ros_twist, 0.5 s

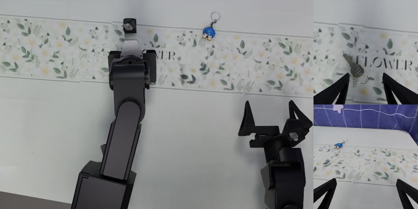R 444 -237 74, 94 -1 -35, -1 -100 1, 99. L 566 75 41, 44 -2 -90, 1 -100 2, 56. Camera 395 41 778, 8 -2 -100, -2 -100 2

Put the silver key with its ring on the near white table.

right_twist: {linear: {x: 0.000, y: 0.000, z: 0.000}, angular: {x: 0.00, y: 0.00, z: 0.00}}
right_gripper: {position: 0.099}
left_twist: {linear: {x: -0.002, y: -0.001, z: 0.001}, angular: {x: 0.00, y: 0.00, z: 0.01}}
left_gripper: {position: 0.056}
